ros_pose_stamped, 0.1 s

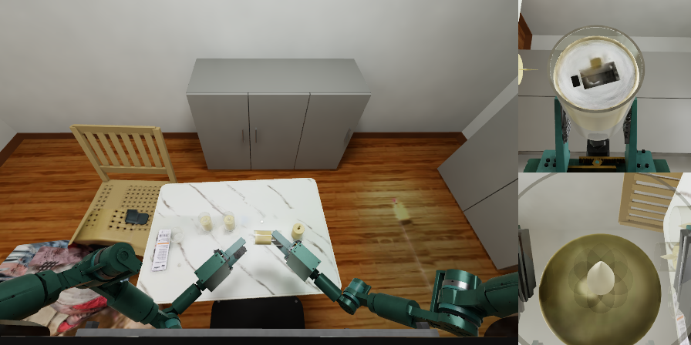R 345 -64 195, 71 70 -1, -1 0 -100, 52. L 311 56 202, 70 -71 0, 0 0 100, 80. Base. Camera 60 0 984, 59 0 -81, 0 -100 1
right_pose: {position: {x: 0.3454, y: -0.0642, z: 0.1946}, orientation: {x: -0.654, y: 0.274, z: -0.271, w: 0.651}}
right_gripper: {position: 0.0516}
left_pose: {position: {x: 0.3106, y: 0.0563, z: 0.2023}, orientation: {x: 0.653, y: 0.271, z: 0.268, w: 0.654}}
left_gripper: {position: 0.0800}
base: {forward: 0.0000, left: 0.0000, turn_left: 0.000}

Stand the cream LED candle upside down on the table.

right_pose: {position: {x: 0.3446, y: -0.0647, z: 0.1977}, orientation: {x: -0.654, y: 0.274, z: -0.271, w: 0.651}}
right_gripper: {position: 0.0114}
